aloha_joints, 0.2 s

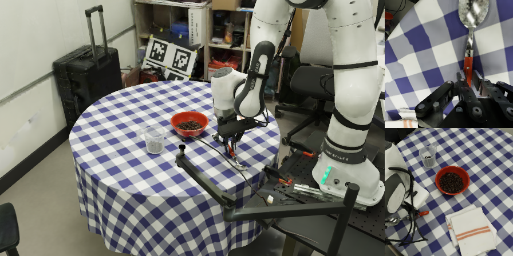R joints 8 21 -2 -149 -25 163 66, 390 43 19, -9 -12 -99, 56 81 -15, 15. Camera -197 1018 855, 52 -65 -55, -78 -62 0
[0.140, 0.370, -0.042, -2.602, -0.439, 2.851, 1.148, 0.18]

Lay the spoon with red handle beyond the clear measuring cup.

[0.117, 0.290, -0.012, -2.625, -0.402, 2.796, 1.112, 0.00]
